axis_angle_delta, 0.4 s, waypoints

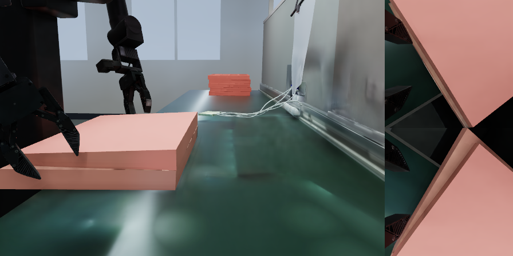R 11 -296 65, 29 37 -88, 73 51 46, 69. L 14 304 65, 31 -37 -88, -76 46 -46, 69. Camera 314 -853 239, -10 98 -18, 100 10 0

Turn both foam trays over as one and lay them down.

right position: -2.4 0.1 0.5; rotation: 0.26 -0.53 0.81 19.9; gripper: 8.3
left position: -2.3 -0.4 0.6; rotation: -0.23 -0.52 -0.82 20.9; gripper: 8.3
